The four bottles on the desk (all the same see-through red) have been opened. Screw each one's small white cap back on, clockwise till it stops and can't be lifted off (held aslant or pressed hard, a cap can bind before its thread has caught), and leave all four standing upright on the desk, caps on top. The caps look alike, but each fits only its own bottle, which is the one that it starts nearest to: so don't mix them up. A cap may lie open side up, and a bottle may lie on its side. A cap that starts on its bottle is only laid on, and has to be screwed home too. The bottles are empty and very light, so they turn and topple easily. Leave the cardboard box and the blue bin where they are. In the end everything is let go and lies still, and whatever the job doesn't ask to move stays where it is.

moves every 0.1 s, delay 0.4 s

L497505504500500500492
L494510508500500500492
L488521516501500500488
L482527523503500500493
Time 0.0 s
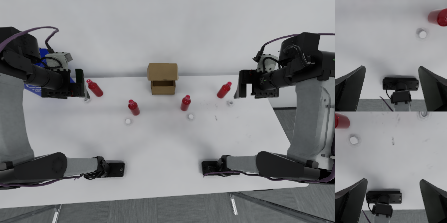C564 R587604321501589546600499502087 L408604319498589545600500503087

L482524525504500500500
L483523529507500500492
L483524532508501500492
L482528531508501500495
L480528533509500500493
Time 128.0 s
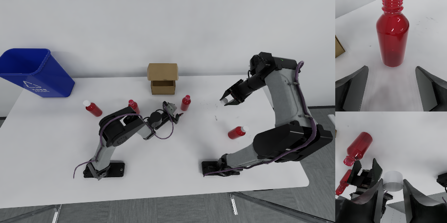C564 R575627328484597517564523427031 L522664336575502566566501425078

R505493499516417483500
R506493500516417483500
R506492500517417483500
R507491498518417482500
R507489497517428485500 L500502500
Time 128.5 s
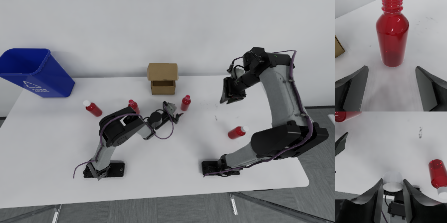C564 R574626327483597517598516510031 L522664336575502566566501425078

R506487500516440487500 L500502500
R506487503515449489500 L500502500
R504490502513453489500 L500502500
R504490502511466492500
R503489502510479494500
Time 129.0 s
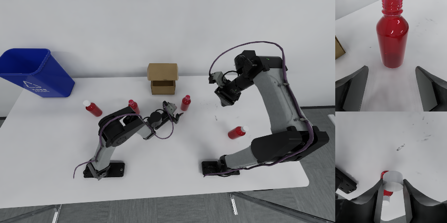C564 R575627327482597515549496587031 L522663336575501566566501425078

R503488503508489496500
R503489501507494497500
R503489501506496498500
R503489501506497498500
R503490500505498498500
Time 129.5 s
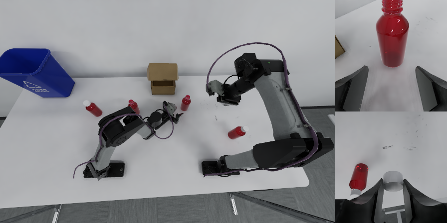C564 R576627327482597515507486599031 L522664336575502566566501425078

R502494500504500499500
R501497501
hold
R500502501
hold
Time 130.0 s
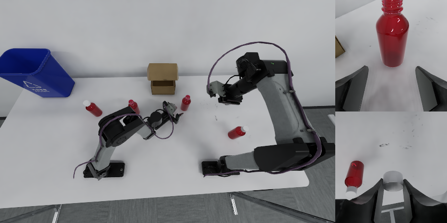C564 R576624327483597518502482598031 L522664336575502566566501425078

R500502500
hold
hold
R500501500499500500506 L503501502501500499500
L506502505
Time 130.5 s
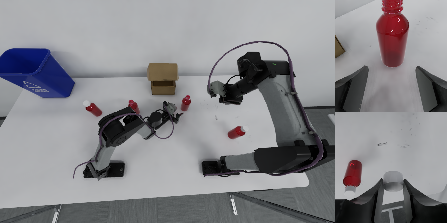C564 R576624328483596520502480598031 L522664336575502566566501425078

L513506510502500498500
L518514514502500498500
L521524516
L521532515499500501500
L518531513499500502495
L517530513498500503495
L513531511497500505495
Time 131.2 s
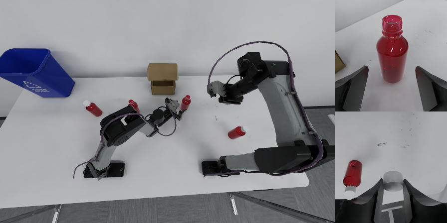C564 R576624328483596520502480598031 L527659340575495566566501425078

L512533510496500506500
L508535507495500506500
L505537505495500507500
L501538501495500507500
L499538500495500506500
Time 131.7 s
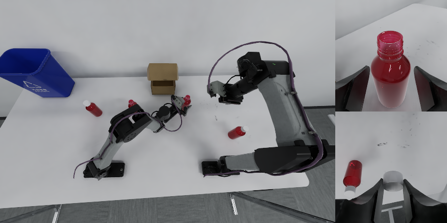C564 R576624328483596520502480598031 L535659347575489565566501424073

L498536499496500506495
L498535499496500506495
L498534499496500505493
L498533499496500505493
L497529498496500505493
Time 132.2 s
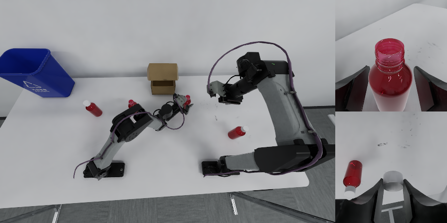C564 R576624328483597520502480598031 L538659350575490565566501424071

L498517499498500503493
L499505499500500501493
L499501500500500500493
L499501500500500500493
L499501500500500500495
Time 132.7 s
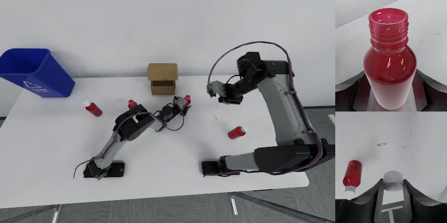C564 R576624328483596520502480598031 L538667349576495565565501424059

L499501499500500500495
L498496499500500500506
L498490499
L505483500502498501500
L512476501503495501500
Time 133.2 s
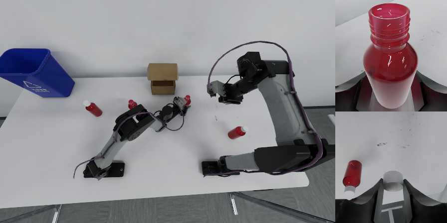C564 R576624328483596520502480598031 L538667349576496565565501424055

L526477503506491502500
L538478505508488503500
L540481507510487503500
R501501499 L536499505508485506500
R502501499500501500500 L532512503507484510500
R503501499 L533513502507483511500
R504503501499503501500 L532504496507484510500
